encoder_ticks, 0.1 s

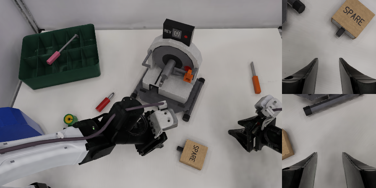R joints -13 54 14 -3 -49 -32, 240 -244 82, 65 62 -43, 68 -73 -3, 44. L joints -51 85 39 5 18 11, 197 -8 84, 22 -76 -61, -95 -32 6, 34. Camera -3 6 703, 50 7 -86, 4 -100 -5
1896,2658,2212,2014,1486,1682,44,1471,3016,2491,2103,2254,2173,34

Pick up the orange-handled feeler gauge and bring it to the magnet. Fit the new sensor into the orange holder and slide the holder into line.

1851,2736,2232,2192,1487,1746,45,1441,2998,2484,2067,2105,2048,34
